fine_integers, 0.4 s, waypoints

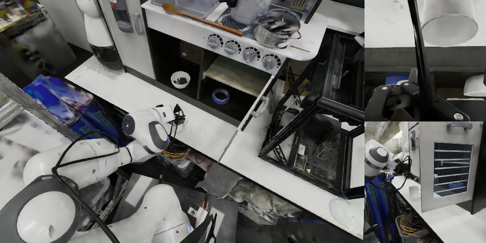R 495 119 132, 70 -29 -66, 37 93 -2, 87. Camera 30 -37 857, 50 14 -86, 26 -97 0
49488,11863,13163,4207,22578,-2190,8748

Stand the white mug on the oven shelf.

41403,15041,10148,4152,20032,-2625,8780
